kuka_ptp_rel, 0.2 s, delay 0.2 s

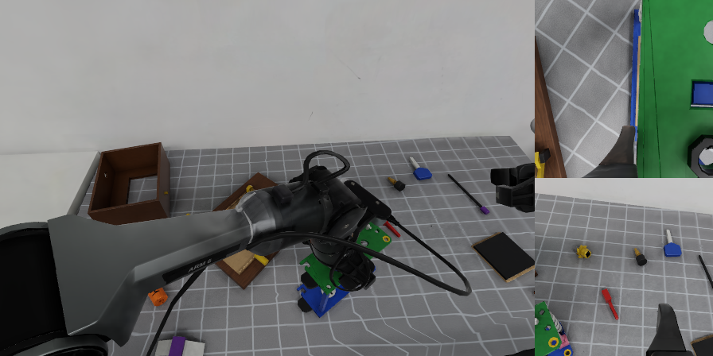R joints 7 48 -45 -6 40 3, 268 -278 298, 77 3 -64, 10 -99 7, 37. L joints -58 111 -82 1 52 -8, 236 -62 127, 15 -20 -97, -81 -59 0, 67. Camera 11 38 597, 66 2 -75, 0 -100 -3

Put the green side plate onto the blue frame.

R: GRIP(36.4)
L: PTP_REL {A1 -0.03, A2 0.46, A3 0.52, A4 0.03, A5 -0.85, A6 -0.07}
L: GRIP(25.8)
